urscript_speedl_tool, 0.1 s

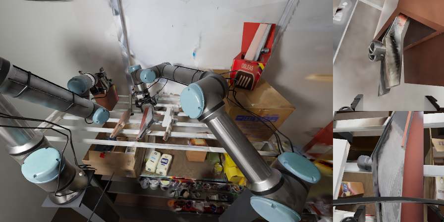R -132 638 756, 20 96 -18, -98 21 2, 88. L -458 397 825, -19 30 94, -94 22 -26, 87. Camera 679, -1 65 76, 100 1 0

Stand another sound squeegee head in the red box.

speedl(in_tool([-0.001, 0.004, 0.016, 0.00, 0.00, 0.00]), a=5) # right
rq_move(0) # right
speedl(in_tool([0.000, 0.000, 0.000, 0.00, 0.00, 0.00]), a=5) # left
rq_move(1) # left
